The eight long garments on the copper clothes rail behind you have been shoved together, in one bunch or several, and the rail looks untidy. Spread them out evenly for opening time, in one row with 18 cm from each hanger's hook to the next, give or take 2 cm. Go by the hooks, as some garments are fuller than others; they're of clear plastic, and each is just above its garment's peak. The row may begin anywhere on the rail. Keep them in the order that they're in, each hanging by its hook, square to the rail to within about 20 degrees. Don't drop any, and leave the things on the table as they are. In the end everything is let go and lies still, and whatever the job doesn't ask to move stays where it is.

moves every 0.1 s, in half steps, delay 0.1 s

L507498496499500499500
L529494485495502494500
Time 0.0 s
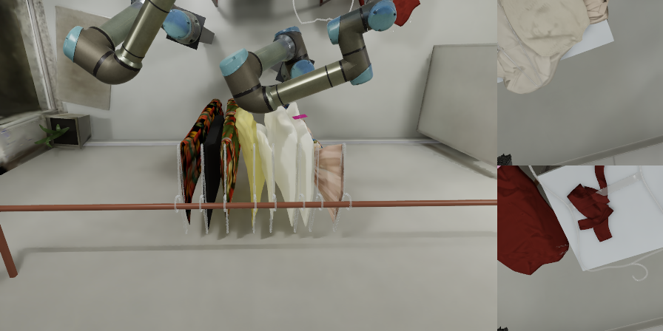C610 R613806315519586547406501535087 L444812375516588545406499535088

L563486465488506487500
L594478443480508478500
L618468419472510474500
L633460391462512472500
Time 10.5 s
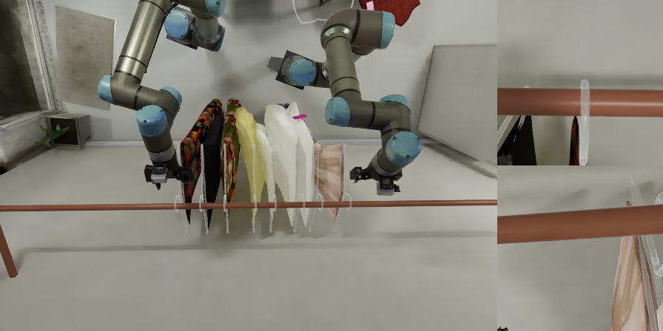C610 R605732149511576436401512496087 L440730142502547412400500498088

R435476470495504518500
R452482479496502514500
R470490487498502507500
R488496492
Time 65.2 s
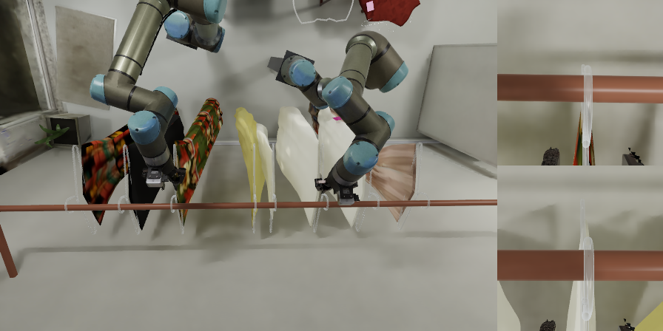C610 R572731142501575434400500498038 L437730145502557418400500498038

hold
hold
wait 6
L507502499
L528504489
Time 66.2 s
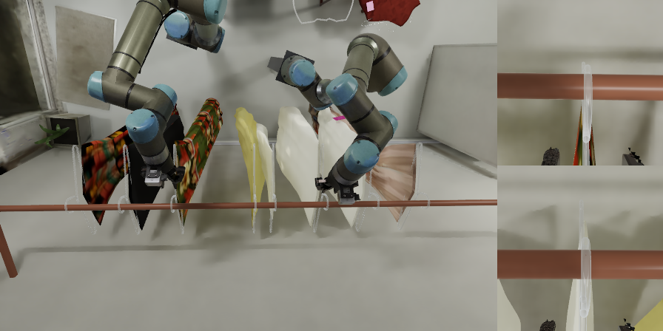C610 R572730142501575434400500498038 L437729146502558418400500498038

L558506478504500499500
L592510468507500499500
L624508467507500499500
L649510468
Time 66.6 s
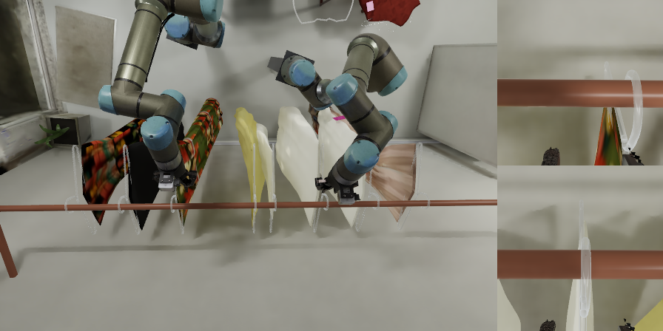C610 R572730142501575434400500498038 L449730142502560420400500498038

L670508477
L683508489500500503500
L688504503497500503500
L679502517
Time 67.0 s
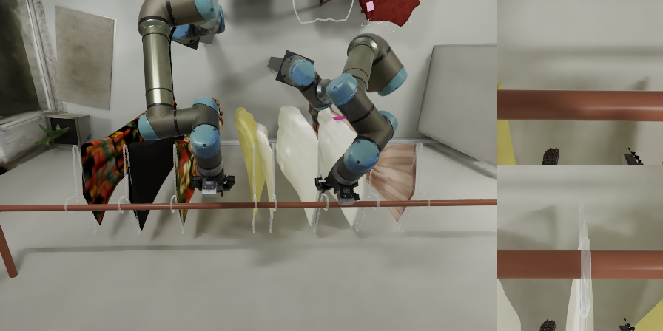C610 R572730142501575434400500498038 L480731139501560420400500498038

L659502527494500500500
L625502528494500500500
L580502520
L535498509
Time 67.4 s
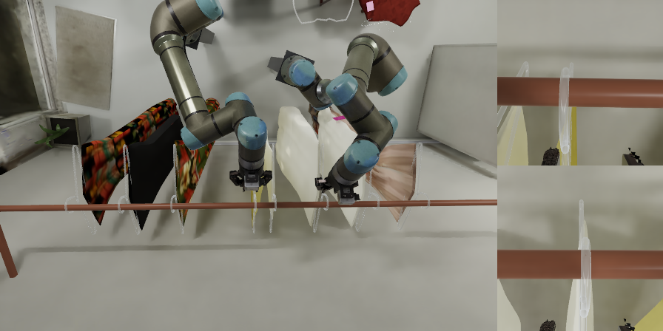C610 R572730142501575434400500498038 L507732143501558418400499498038

L507500502
hold
hold
hold
